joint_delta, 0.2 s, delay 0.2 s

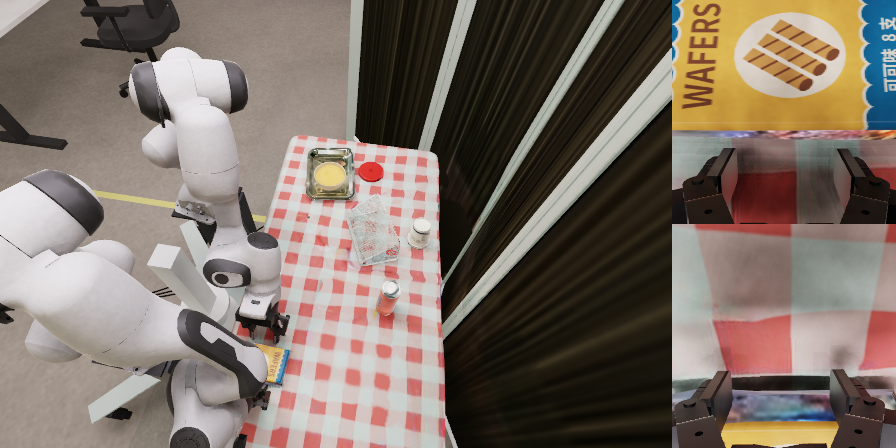R joints -1 7 -19 -159 49 145 -21, 315 -319 26, 0 42 -91, -100 -1 -1, 55. L joints -26 26 -31 -136 -67 177 59, 311 -184 26, -1 -43 -90, -100 0 1, 55. Camera 554 -424 1023, -10 54 -83, 98 19 0

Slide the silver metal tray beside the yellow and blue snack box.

R495454482495425477557500 L489456519477524474465499
